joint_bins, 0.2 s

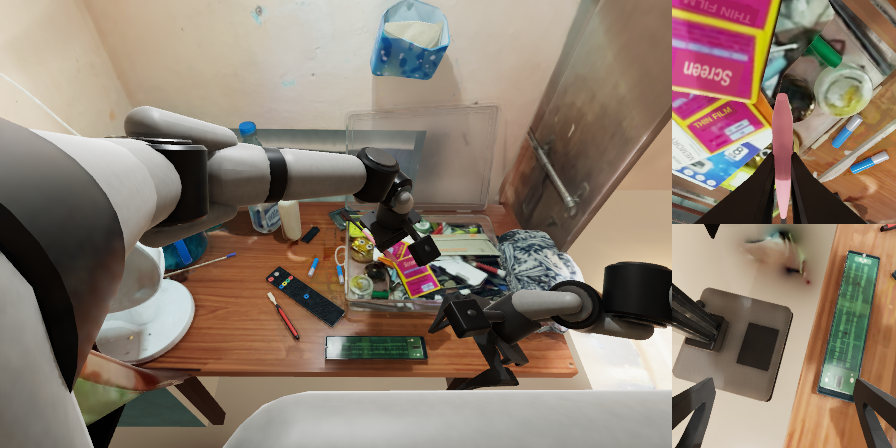R joints -31 85 -68 -132 5 -2 -43, 275 -115 113, -15 62 -77, 97 25 1, 89. L joints -61 12 -79 -77 -30 7 -70, 508 -38 100, 9 6 -99, -57 82 0, 10. Torso joints 705. Base. Camera 65 61 619, 70 -1 -72, -1 -100 0

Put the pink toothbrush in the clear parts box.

128 128 128 128 128 128 128 253 139 95 130 138 132 195 114 0 128 128 128 128
